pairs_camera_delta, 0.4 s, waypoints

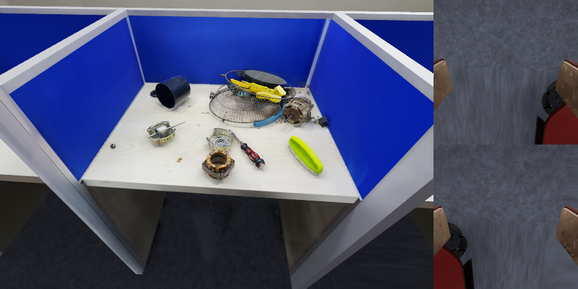R 402 702 548, -1 61 79, 100 0 1, 74. L -395 697 562, 1 62 79, 100 1 -2, 74. Base. Camera 514, 0 -71 -70

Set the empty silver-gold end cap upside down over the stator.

R: position x=+0 y=+0 z=+0 | L: position x=+88 y=-78 z=+52 rotation rx=+2.8 ry=+7.7 rz=-4.5 | base forward=+0 left=+0 turn_left=+0.0
